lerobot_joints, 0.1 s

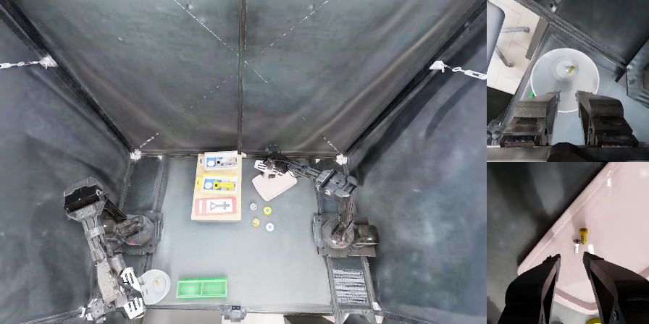R joints -43 23 6 -1 59 62, 296 -150 32, 1 0 -100, -26 -97 0, 22. L joints -62 -17 30 1 78 87, -226 350 173, 2 1 -100, 87 50 2, 19. Camera -164 1 1135, 44 -2 -90, 1 -100 3
{"right_j1.pos": -42.6, "right_j2.pos": 23.0, "right_j3.pos": 6.4, "right_j4.pos": -0.6, "right_j5.pos": 59.2, "right_j6.pos": 61.6, "right_grip.pos": 35, "left_j1.pos": -61.9, "left_j2.pos": -16.6, "left_j3.pos": 29.9, "left_j4.pos": 0.6, "left_j5.pos": 78.0, "left_j6.pos": 86.5, "left_grip.pos": 31}

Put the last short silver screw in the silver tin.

{"right_j1.pos": -42.7, "right_j2.pos": 25.0, "right_j3.pos": 7.4, "right_j4.pos": -0.4, "right_j5.pos": 57.6, "right_j6.pos": 61.0, "right_grip.pos": 35, "left_j1.pos": -61.9, "left_j2.pos": -16.6, "left_j3.pos": 29.9, "left_j4.pos": 0.6, "left_j5.pos": 78.0, "left_j6.pos": 86.5, "left_grip.pos": 32}
